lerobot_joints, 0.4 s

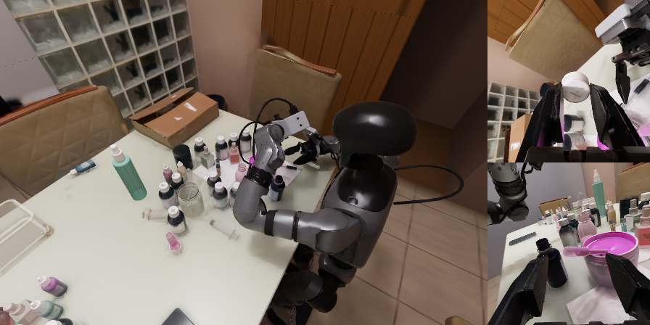R joints 11 -48 -10 -29 63 13 48, 221 -107 99, 46 89 4, 87 -43 -24, 59. L joints -87 33 -37 -19 -18 41 -52, 263 -111 208, 15 -90 -41, -67 22 -71, 26. Camera 22 442 654, 41 -57 -72, -81 -59 0
{"right_j1.pos": 11.4, "right_j2.pos": -48.3, "right_j3.pos": -10.0, "right_j4.pos": -28.7, "right_j5.pos": 63.0, "right_j6.pos": 13.1, "right_j7.pos": 48.4, "right_grip.pos": 74, "left_j1.pos": -87.2, "left_j2.pos": 33.0, "left_j3.pos": -36.6, "left_j4.pos": -18.6, "left_j5.pos": -17.9, "left_j6.pos": 40.8, "left_j7.pos": -52.2, "left_grip.pos": 33}

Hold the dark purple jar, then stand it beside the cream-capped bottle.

{"right_j1.pos": 22.6, "right_j2.pos": -42.7, "right_j3.pos": -2.8, "right_j4.pos": -44.5, "right_j5.pos": 44.5, "right_j6.pos": 10.6, "right_j7.pos": 33.0, "right_grip.pos": 75, "left_j1.pos": -96.5, "left_j2.pos": 34.3, "left_j3.pos": -40.0, "left_j4.pos": -18.6, "left_j5.pos": -21.5, "left_j6.pos": 55.3, "left_j7.pos": -59.0, "left_grip.pos": 0}
